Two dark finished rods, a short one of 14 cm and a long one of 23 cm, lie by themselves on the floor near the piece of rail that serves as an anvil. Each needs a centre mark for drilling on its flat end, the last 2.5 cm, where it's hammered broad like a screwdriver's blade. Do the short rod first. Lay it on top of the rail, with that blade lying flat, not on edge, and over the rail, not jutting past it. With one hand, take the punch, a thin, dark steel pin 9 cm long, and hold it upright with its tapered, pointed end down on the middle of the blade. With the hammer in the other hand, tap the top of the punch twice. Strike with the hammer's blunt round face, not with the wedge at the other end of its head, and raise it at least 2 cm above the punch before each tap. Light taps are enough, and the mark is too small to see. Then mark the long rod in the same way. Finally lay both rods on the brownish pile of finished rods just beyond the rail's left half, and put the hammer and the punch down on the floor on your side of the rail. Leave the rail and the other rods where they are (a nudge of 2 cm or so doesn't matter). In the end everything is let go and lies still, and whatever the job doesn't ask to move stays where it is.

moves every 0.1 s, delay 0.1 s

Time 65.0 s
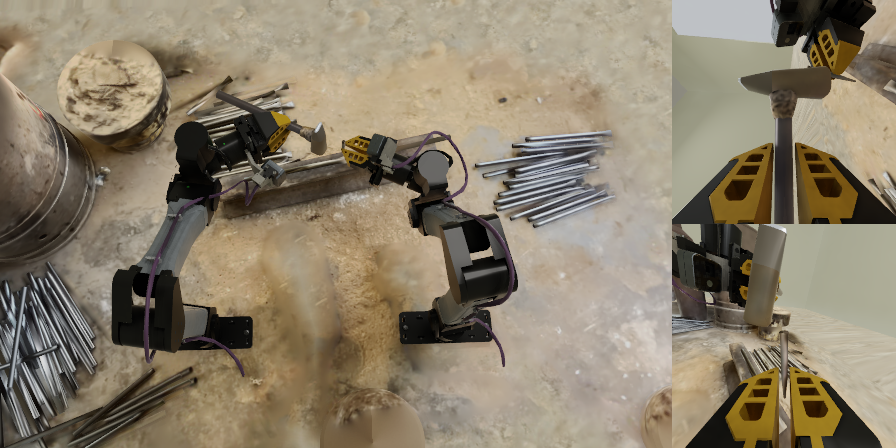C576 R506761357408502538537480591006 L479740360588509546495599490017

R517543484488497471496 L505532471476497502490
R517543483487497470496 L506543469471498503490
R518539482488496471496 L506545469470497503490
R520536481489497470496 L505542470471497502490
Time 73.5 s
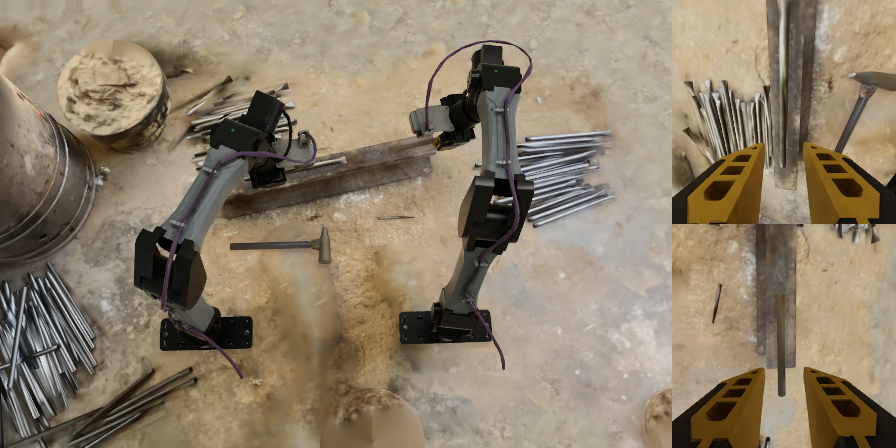C576 R553778373459591500475489596035 L468777352516598514521510403034

R497498498495497510500 L496504504497498509500
R498498497495498509500 L496504503497498508500
R497499494495499509500 L496505501498498507500
R496499492495499508500 L496505498498499507500
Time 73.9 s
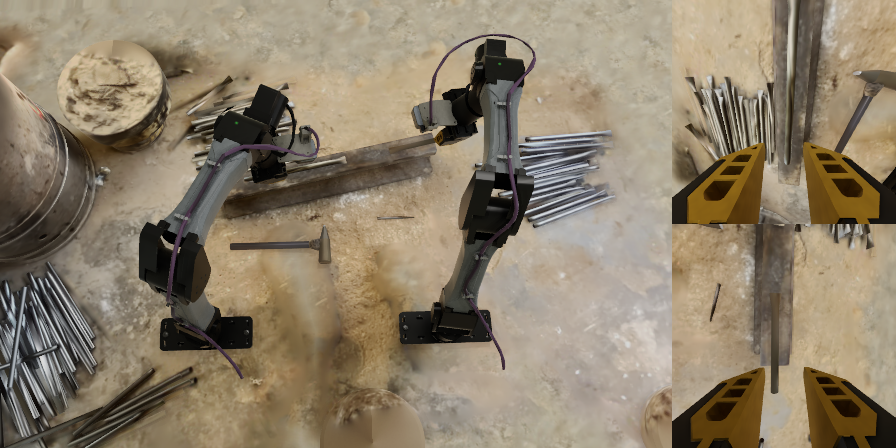C576 R553778374457590499474489596035 L468776354513598513522510403034

R495500492495500508500 L497506498498499506500
R495500493496500507500 L498505499499499505500
R496501493496500507500 L498505499499499505500
R496501493496500507500 L499505499499500504500
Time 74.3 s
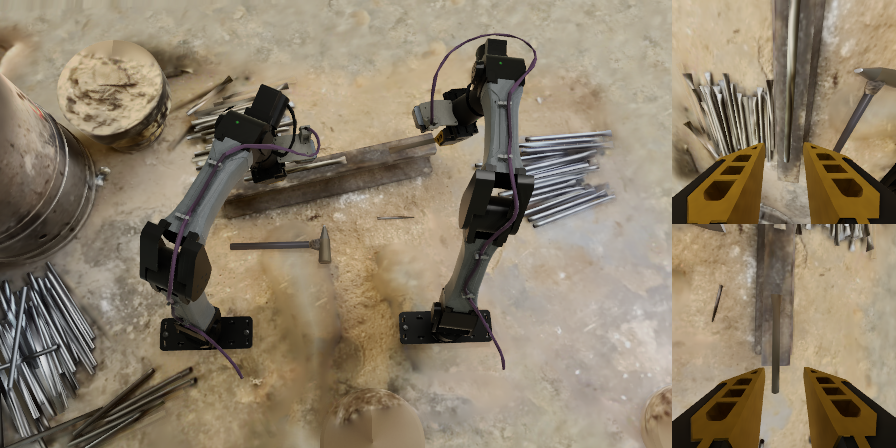C576 R553777374455589498473489596035 L468777354510599512522510403034

R496501494496500506500 L498503500499500503500
R497501495497500504500
R497500497498500503500
R499500498
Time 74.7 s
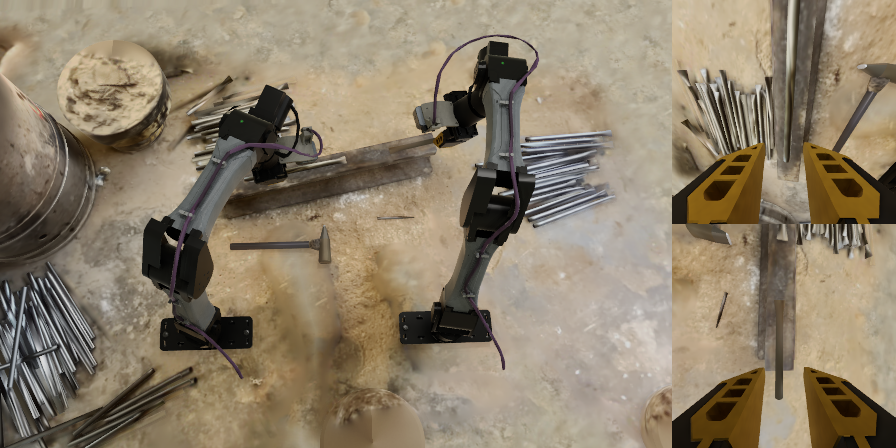C576 R552778373451587495474491596035 L467778354508599511522509403034

hold
hold
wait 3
R500512499496500500500 L500513500496502502500
R499524499493499500500 L499526501492504504500
